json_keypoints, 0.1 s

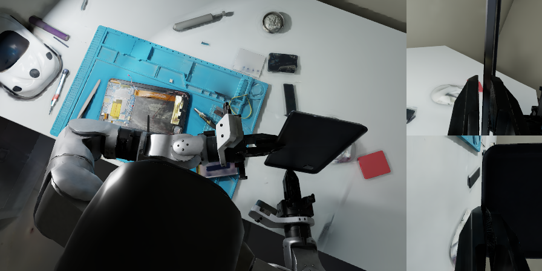R 184 -165 69, 88 36 -32, 31 8 95, 2. L 215 -107 159, 45 -89 10, -86 -40 32, 7. Camera 94 -8 709, 15 6 -99, 38 -92 0
{"right": {"points": [78.2, -208.2, 107.4, 180.1, -165.8, 58.9, 187.0, -164.1, 80.0]}, "left": {"points": [161.0, -0.7, 146.6, 203.8, -112.4, 163.1, 227.1, -101.5, 154.5]}}

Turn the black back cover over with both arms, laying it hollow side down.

{"right": {"points": [78.1, -208.1, 107.5, 176.9, -167.0, 48.9, 190.5, -163.9, 90.5]}, "left": {"points": [160.1, -0.7, 146.7, 205.3, -111.2, 162.0, 222.5, -103.3, 155.6]}}
